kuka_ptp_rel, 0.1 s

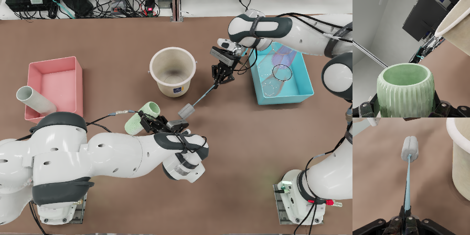R joints 5 35 20 -101 27 109 -116, 454 -180 114, -55 40 -73, 75 63 -22, 2. L joints -84 40 0 -109 61 76 -104, 300 137 169, 79 61 -5, 36 -52 -77, 73. Camera -62 -14 1057, 35 2 -94, 0 -100 -2

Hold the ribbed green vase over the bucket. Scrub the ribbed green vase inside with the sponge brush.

R: PTP_REL {A1 -0.37, A2 0.97, A3 0.38, A4 -0.20, A5 0.11, A6 1.13, A7 -2.22}
R: GRIP(0.0)
L: GRIP(32.9)
